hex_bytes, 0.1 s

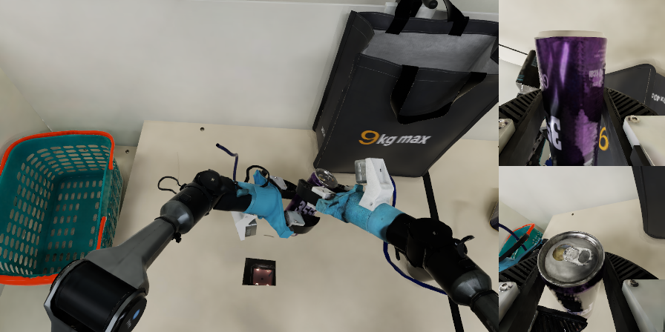R 143 655 329, -59 48 65, 78 56 29, 57. L 131 702 301, 83 54 12, -29 24 93, 56. Camera 974, 1 87 50, 100 -2 0

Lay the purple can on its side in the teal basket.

80080080080080080074780080080080080080079B
